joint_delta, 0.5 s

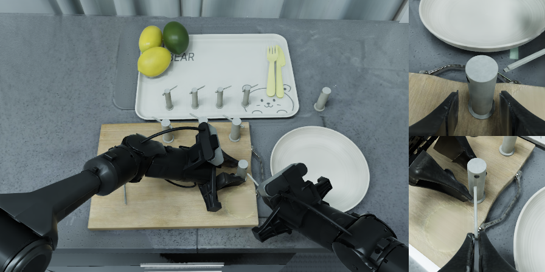R joints 40 68 -37 -2 17 1, 256 -95 70, 56 43 -71, 62 -78 2, 3. L joints -29 104 -62 -82 40 112, 316 -38 41, 16 -81 -57, -98 -19 0, 31. Camera 5 11 705, 51 2 -86, 3 -100 -1

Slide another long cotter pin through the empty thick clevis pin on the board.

R496499494506498496497 L496506493503500503501
